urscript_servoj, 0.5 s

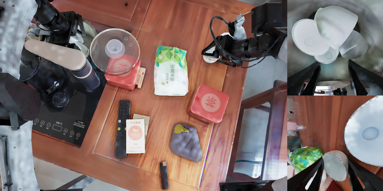R joints 1 120 81 -32 -30 20, 449 -219 32, 27 51 -82, -15 -82 -56, 56. L joints -5 152 149 -87 18 -86, 493 218 55, -3 -30 -95, 99 -16 2, 67. Camera 163 30 626, 25 -3 -97, -4 -100 2
servoj([0.0159, 2.0941, 1.4130, -0.5647, -0.5285, 0.3409]) # right
rq_move(111) # right
servoj([-0.0823, 2.6495, 2.5952, -1.5205, 0.3058, -1.4930]) # left
rq_move(80) # left

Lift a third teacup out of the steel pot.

servoj([0.0181, 2.0976, 1.4131, -0.5687, -0.5270, 0.3428]) # right
rq_move(122) # right
servoj([-0.1568, 2.5836, 2.5795, -1.5391, 0.0524, -1.5179]) # left
rq_move(82) # left
